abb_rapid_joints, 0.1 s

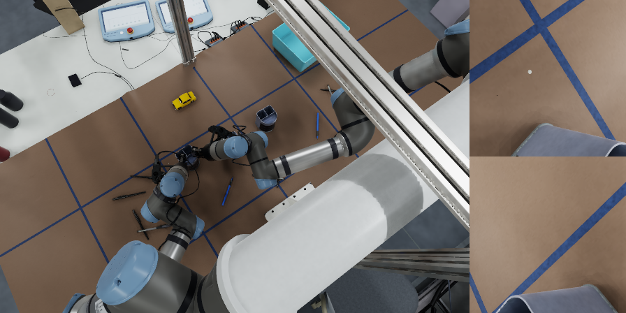R joints 20 -22 57 -52 81 117, 489 236 106, 45 39 -80, -51 -63 -59, 16. L joints -36 -97 -105 -133 -97 -123, 482 304 108, 42 -26 -87, 67 -56 49, 13. Camera 61 329 1361, 25 -17 -95, -56 -83 0
T_ROB_R: MoveAbsJ [20.0,-22.4,56.6,-51.7,80.5,117.1], vmax, fine, tool0;
T_ROB_R: g_MoveTo 16.3;
T_ROB_L: MoveAbsJ [-36.2,-96.5,-105.4,-132.7,-96.7,-123.1], vmax, fine, tool0;
T_ROB_L: g_MoveTo 12.8;

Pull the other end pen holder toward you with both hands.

T_ROB_R: MoveAbsJ [17.8,-23.5,60.2,-55.9,76.5,121.3], vmax, fine, tool0;
T_ROB_R: g_MoveTo 0.0;
T_ROB_L: MoveAbsJ [-34.9,-94.7,-106.6,-134.7,-97.0,-120.4], vmax, fine, tool0;
T_ROB_L: g_MoveTo 0.0;
